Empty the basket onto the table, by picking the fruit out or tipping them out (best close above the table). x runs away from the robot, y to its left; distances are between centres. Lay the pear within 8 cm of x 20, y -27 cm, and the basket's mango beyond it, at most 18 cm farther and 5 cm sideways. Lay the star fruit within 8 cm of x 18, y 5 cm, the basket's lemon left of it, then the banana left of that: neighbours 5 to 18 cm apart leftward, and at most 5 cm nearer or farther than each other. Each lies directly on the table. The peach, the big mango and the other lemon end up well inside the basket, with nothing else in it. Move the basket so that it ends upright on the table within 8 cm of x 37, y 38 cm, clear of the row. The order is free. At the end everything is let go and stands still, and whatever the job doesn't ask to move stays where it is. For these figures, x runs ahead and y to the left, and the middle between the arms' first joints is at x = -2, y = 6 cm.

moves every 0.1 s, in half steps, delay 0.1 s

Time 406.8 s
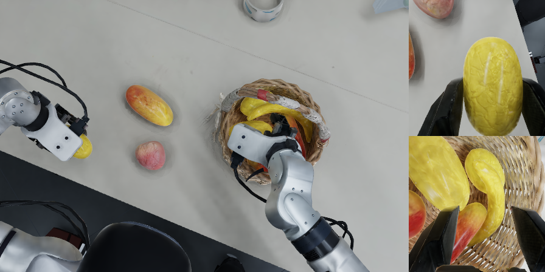C576 R526704305494575566532439573045e547671236 L435706296535592484436512424043e402652263

R499496503
R499496503
R499496503
R499496503
R499496503
R499496503
R501496502
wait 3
R509502514502496482500
R518506525503492463500
R525528533498488467500
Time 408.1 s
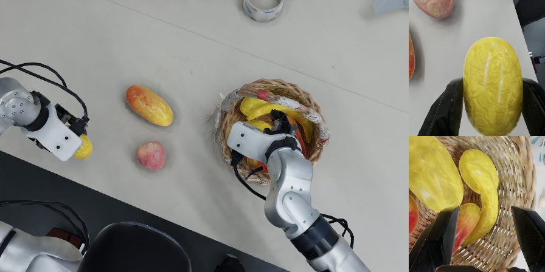C576 R527702308499573568524434571045e546670237 L435706296535592484436512424043e402652263

R531550531491486482500
R525556533492494495500
R515552535497500499500
R509542529
R515534522
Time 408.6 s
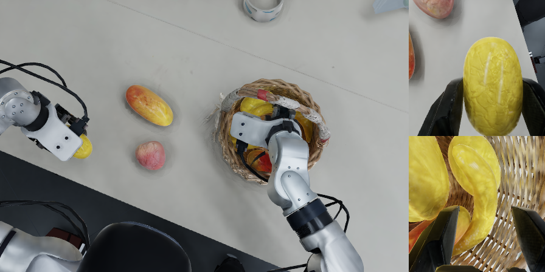C576 R530711316501575567516434573045e543672242 L435706296535592484436512424043e402652263

R511520513497504497460
R507510508497502499460
R503502503497502499470
R502502499497500499484
R502502499497500499484
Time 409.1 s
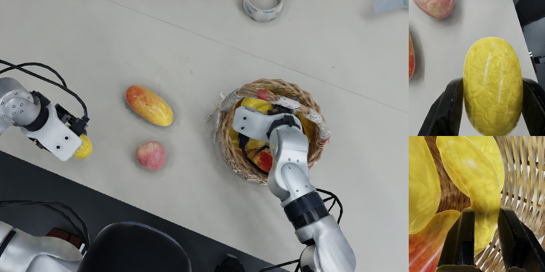C576 R531713318502575566516434574016e542673244 L435706296535592484436512424043e402652263

R502502499500500500484
hold
R496488491500494496490
R492474484500488494490
R482462475498480490490
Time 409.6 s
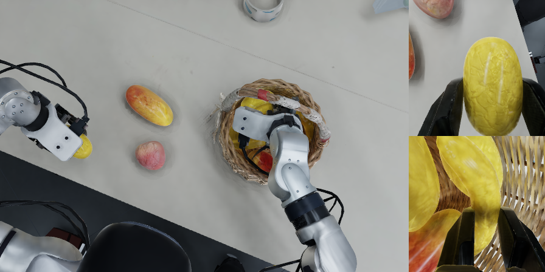C576 R531711317501575567513434574016e543671243 L435706296535592484436512424043e402652263

R475458473500476489490
R462456467500470487490
R455454461500468487490
R442450453503460484490
R435448446504454483490
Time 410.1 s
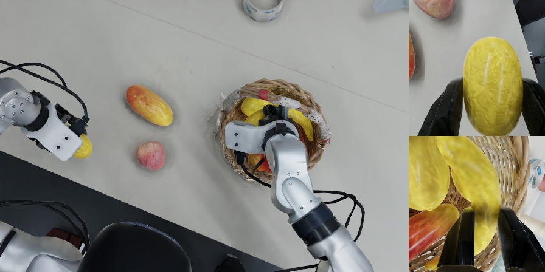C576 R524701310494574567490433573016e547666239 L435706296535592484436512424043e402652263

R415452440506444481490
R403456436507436478490
R392472436507430474490
R391484438507430474490
R392500445507430474490
